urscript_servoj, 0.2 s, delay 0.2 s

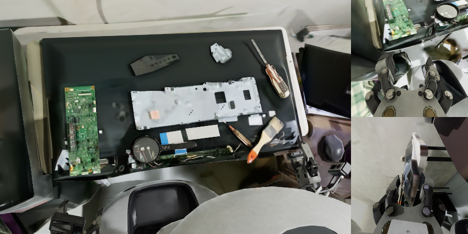R joints -112 -97 138 -69 22 -48 65, 190 -378 23, 100 6 -2, -2 -5 -100, 51. L joints 153 -78 -98 -110 92 -16 23, 116 269 55, 81 -28 -52, -33 -94 -1, 78. Camera 177 179 911, 16 -20 -97, -14 -97 18
servoj([-1.9465, -1.7012, 2.4007, -1.2001, 0.3834, -0.8372, 1.1377]) # right
rq_move(147) # right
servoj([2.6664, -1.3697, -1.7094, -1.9130, 1.5995, -0.2823, 0.4064]) # left
rq_move(91) # left

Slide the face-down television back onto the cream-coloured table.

servoj([-1.9351, -1.6921, 2.3952, -1.1732, 0.4023, -0.8776, 1.1582]) # right
rq_move(90) # right
rq_move(90) # left
